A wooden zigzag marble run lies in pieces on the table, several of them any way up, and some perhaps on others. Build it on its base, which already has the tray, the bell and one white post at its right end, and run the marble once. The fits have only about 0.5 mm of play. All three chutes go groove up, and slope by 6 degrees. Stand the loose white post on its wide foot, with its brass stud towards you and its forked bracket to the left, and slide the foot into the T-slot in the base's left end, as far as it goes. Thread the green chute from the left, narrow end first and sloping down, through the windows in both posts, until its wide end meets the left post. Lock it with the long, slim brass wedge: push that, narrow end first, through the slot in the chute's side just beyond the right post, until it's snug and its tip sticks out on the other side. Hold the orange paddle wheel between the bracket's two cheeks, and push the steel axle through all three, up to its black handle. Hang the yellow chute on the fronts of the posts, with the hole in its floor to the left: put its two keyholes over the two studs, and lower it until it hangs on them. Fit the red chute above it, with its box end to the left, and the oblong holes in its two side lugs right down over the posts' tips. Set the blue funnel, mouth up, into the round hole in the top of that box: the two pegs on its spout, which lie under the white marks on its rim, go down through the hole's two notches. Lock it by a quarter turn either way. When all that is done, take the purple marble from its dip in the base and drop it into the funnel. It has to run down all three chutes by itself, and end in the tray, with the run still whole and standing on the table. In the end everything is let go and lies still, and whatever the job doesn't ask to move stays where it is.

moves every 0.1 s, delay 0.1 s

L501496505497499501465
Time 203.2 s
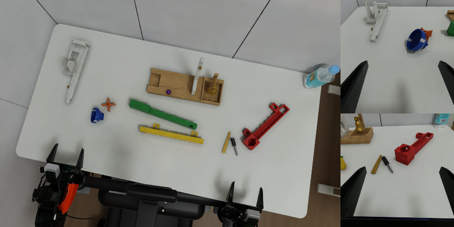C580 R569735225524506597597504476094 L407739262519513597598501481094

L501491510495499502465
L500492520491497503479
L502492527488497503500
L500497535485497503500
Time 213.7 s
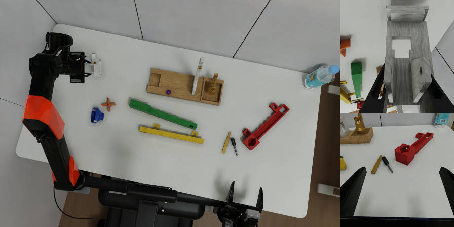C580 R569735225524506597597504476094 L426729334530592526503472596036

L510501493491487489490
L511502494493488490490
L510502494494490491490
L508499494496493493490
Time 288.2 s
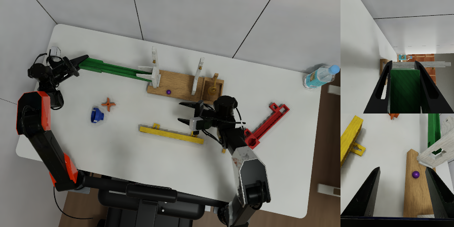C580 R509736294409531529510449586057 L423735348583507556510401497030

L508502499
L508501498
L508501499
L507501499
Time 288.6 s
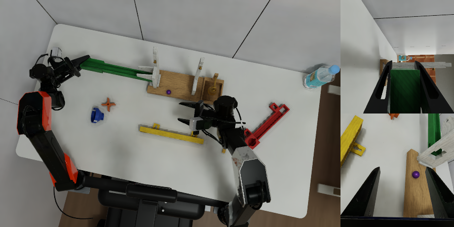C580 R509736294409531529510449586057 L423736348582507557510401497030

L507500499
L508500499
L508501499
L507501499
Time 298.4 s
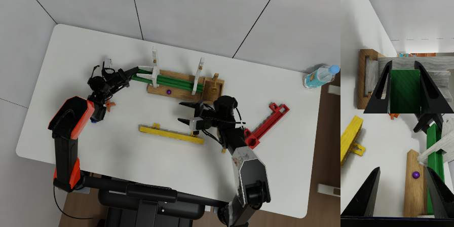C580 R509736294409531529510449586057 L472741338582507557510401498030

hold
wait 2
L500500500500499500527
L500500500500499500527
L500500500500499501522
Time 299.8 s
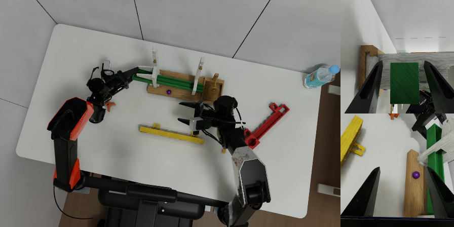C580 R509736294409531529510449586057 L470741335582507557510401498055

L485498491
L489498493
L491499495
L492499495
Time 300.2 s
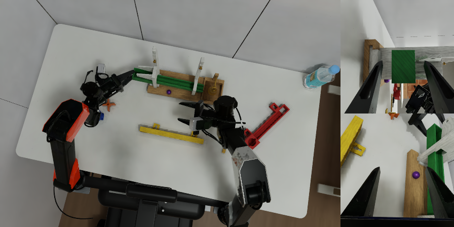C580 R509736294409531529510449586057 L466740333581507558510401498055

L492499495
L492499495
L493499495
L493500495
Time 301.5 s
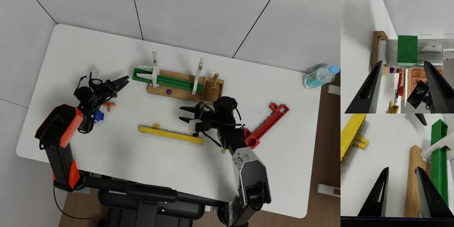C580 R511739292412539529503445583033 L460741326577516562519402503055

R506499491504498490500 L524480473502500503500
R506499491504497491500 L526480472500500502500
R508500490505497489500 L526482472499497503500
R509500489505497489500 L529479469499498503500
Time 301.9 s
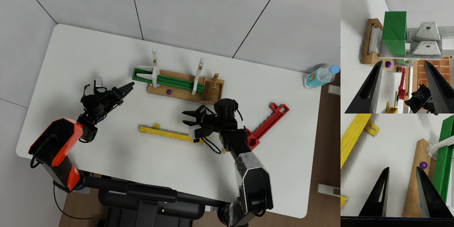C580 R514741288418550529491440580033 L468737317572522566525403505055

R510498489505497489500 L530477467499499502500
R511499489504497488500 L530475468499498500500
R510499489504497488500 L529476469499498500500
R513499488505496486500 L529479469499499500500
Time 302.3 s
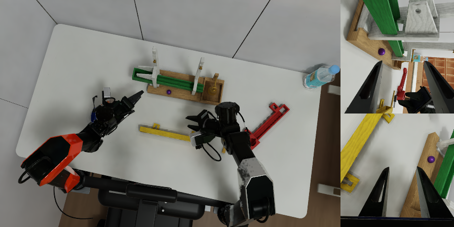C580 R519742284427562528477439576033 L477731307566528570529405511055

R516499485506494484500 L530480468498498500500
R510497490504496491500 L521486477
R511498489504497490500 L518488480499502499500
R517502484505496484500 L515491483498499500500
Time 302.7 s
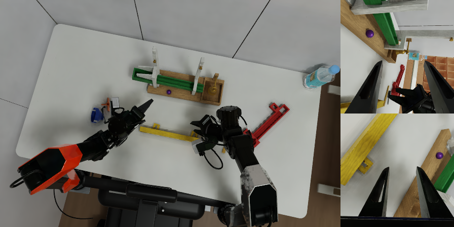C580 R524743280438573528461440570033 L484726299563530572530406514055

R519500479505495483500 L512493488
R518500478505494483500 L507495493
R518501479505494483500 L502499498
R517502478506494483500
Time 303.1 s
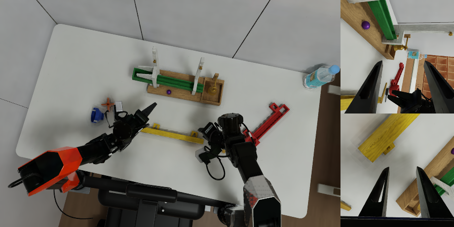C580 R533744272456585530441448562033 L487725296563531571530406514055

R517502478506494482500
R517502478506494483500
R516502480506494483500
R516503480506494483500
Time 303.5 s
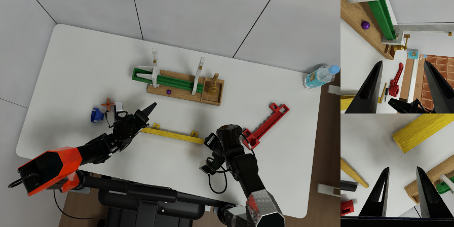C580 R541746264477591534424461553033 L487724296563531571530406515055

R515503480506494483500
R515502480507494483500
R513502482506494484500
R511502484505494487500
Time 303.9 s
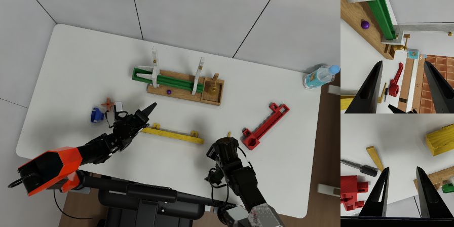C580 R548747257498592540413478544033 L487724296563531571530406515055

R508502488504495490500
R507502489503497492500
R505501491503497493500
R504501493503497494500
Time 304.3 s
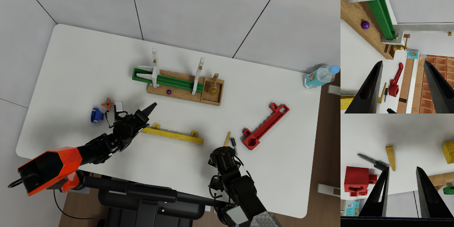C580 R551748253507590543409488539033 L487724296563531571529406515055

R504500494503497495500
R503500496502498497500
R503499496502498497500
R504500495502498495500
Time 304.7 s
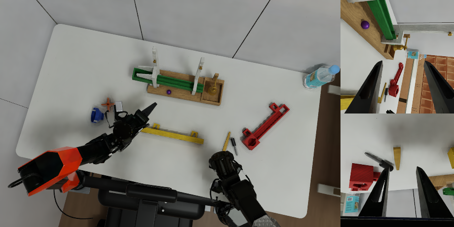C580 R552749251511588546407493536033 L487724296563531571529406515055

R504500495502498495500
R501500497501498498500
hold
hold
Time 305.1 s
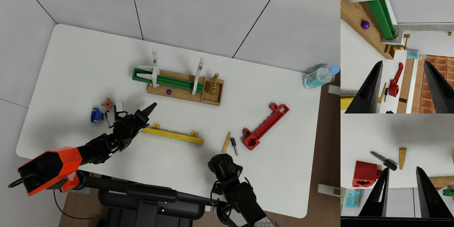C580 R554749250515587547406497535033 L487724296563531571529406515055

hold
hold
hold
hold
hold
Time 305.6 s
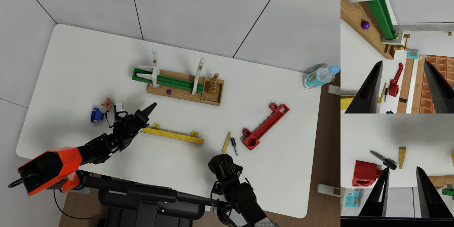C580 R553749250514587548406497534033 L487724296563531571529406515055

hold
R502509504
R503517508
R504515505
R504515504
R503513507
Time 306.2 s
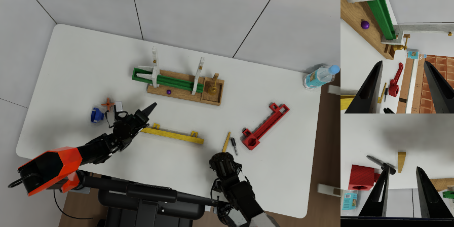C580 R554753252513586549406496533033 L487724296563531571529406515055

R503515506
R503513504
R502509502
R502507502
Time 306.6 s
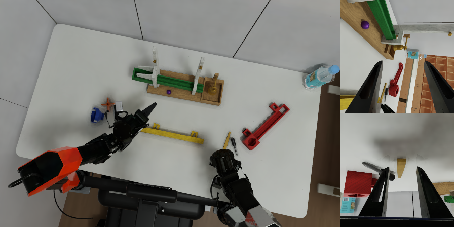C580 R555757255514586549406496533033 L487724296563531571529406515055

R502507503
R502509503
R502509503
R502508502
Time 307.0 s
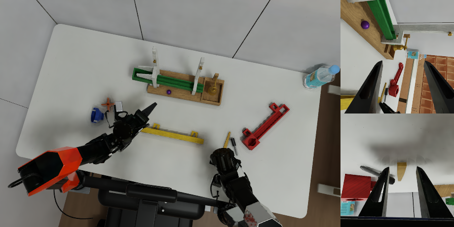C580 R555759256514586549406496533033 L487724296563531571529406515055

R502505501
R501503500
R501502500
R501502500
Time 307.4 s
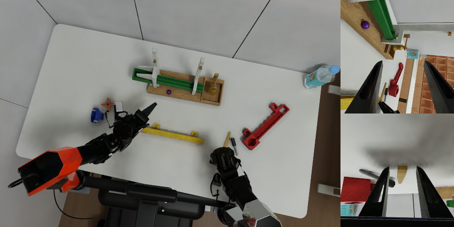C580 R555760256514586549406496534033 L487724296563531571529406515055

R501502500
R501502500
hold
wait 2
R500500500500501500467
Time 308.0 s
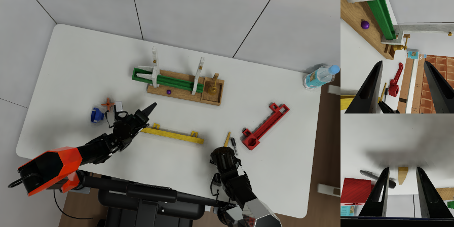C580 R555761256514587548406496534033 L487724296563531571529406515055

R500500500500501500467
R500500500500500500482
R500500500500500500489
R500500500500500500489
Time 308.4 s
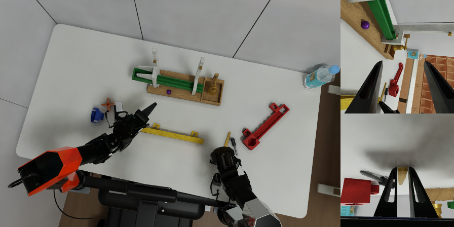C580 R555761256514587548406496534012 L487724296563531571529406515055

R500500500500500500489
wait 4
R497490501
R495480502501501500490
R486472511502499501490
R479468519503497502490
R475476526503496503490
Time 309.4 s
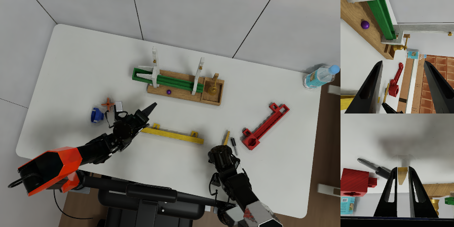C580 R552754258514587547406497534012 L487724296563531571529406515055

R474488529502495503490
R474495528500495502490
R473496527500496502490
R471496527501496502490
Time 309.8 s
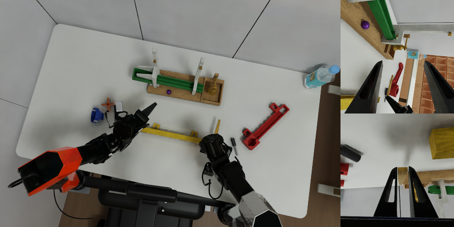C580 R542749270508587549404493528012 L487724296563531571529406515055

R471497526501496502490
R471499525501496502490
R470499524501496502490
R471499522501497502490
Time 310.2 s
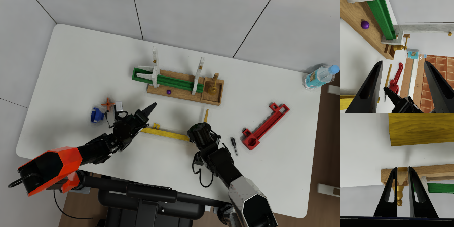C580 R532748279504586551403491523012 L487724296563531571529406515055

R482499513
R489501513
R491501515
R491501518501499500490
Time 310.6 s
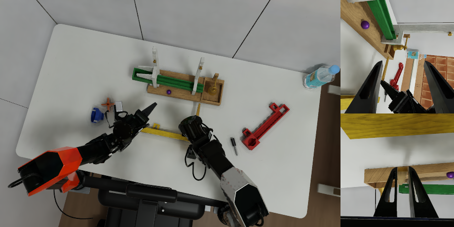C580 R525749285502586551403489521012 L487724296563531571529406515055

R493502514
R496500509
R499499508
R501498508
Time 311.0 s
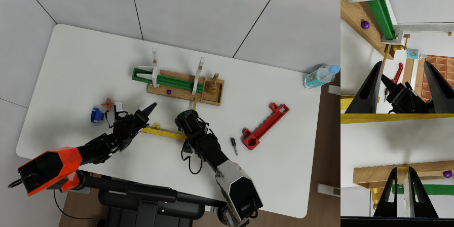C580 R523750290501586551403489521012 L487724296563531571529406515055

R502499509
R502499509
R502499508
R502498507
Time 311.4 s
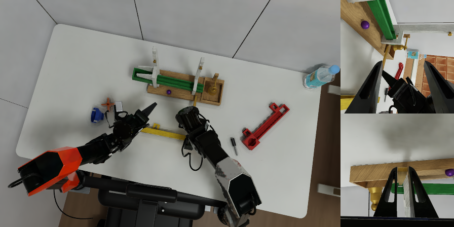C580 R524750293502586551403489521012 L487724296563531571529406515055

R501498505
R501498503
hold
hold
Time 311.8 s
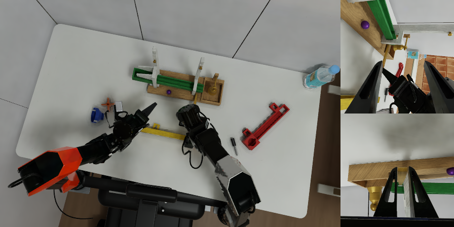C580 R524750294502586551403489521012 L487724296563531571529406515055

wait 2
R500499502
R500499503501499500490
R501500503
R501501503
R501501503
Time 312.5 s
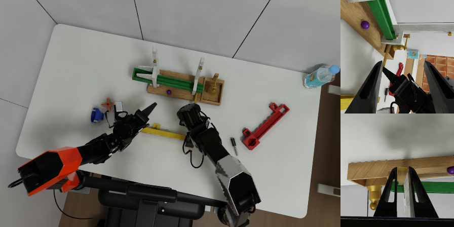C580 R524749294501586552403489520012 L487724296563531571529406515055

R500501503
R500500503
R500500503
R500501502
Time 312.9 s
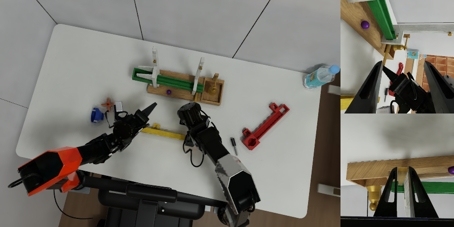C580 R524750295501586552403489520012 L487724296563531571529406515055

R501501502
R500500502
R501500503
R500500503
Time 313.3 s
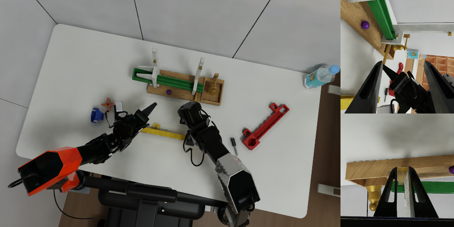C580 R525750296501586552403489520012 L487724296563531571529406515055

R501500503
R500500502
R500500502
hold
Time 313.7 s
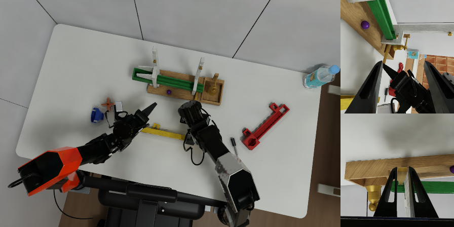C580 R525750297501586552403489520012 L487724296563531571529406515055

hold
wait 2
R501500508
R503500516
R504500521
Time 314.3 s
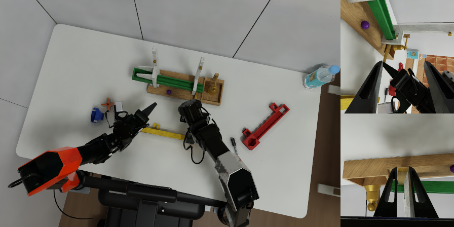C580 R525750300501586552402489519012 L487724296563531571529406515055

R504500520
R502500513
R502500511
R502500510
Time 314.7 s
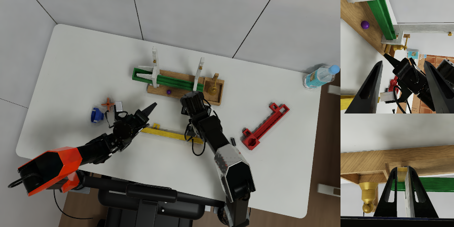C580 R526750305501586552403490520012 L487724296563531571529406515055

R502500511
R501499509
R500500506
R500500506
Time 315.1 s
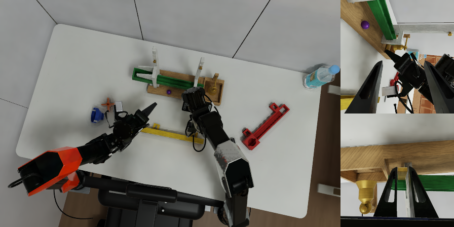C580 R527750309501586552403489520012 L487724296563531571529406515055

R501499507
R501499509
R500500507
R500500504
